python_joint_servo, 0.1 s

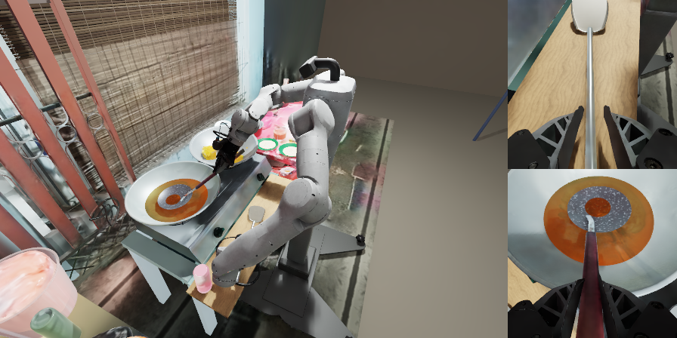R joints -17 -96 1 -90 122 36 -65, 358 270 463, 38 42 -83, 73 -69 -2, 20. L joints -48 26 83 -64 -21 -44 -68, 138 444 249, 12 -66 -74, -98 -19 0, 28. Camera -119 907 1103, 33 -71 -62, -91 -42 0
right.servo_j([-0.303, -1.670, 0.017, -1.579, 2.125, 0.626, -1.142])
right.gripper.move(0.020)
left.servo_j([-0.836, 0.458, 1.441, -1.109, -0.363, -0.759, -1.194])
left.gripper.move(0.028)

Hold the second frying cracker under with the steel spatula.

right.servo_j([-0.327, -1.664, -0.007, -1.564, 2.079, 0.612, -1.101])
right.gripper.move(0.000)
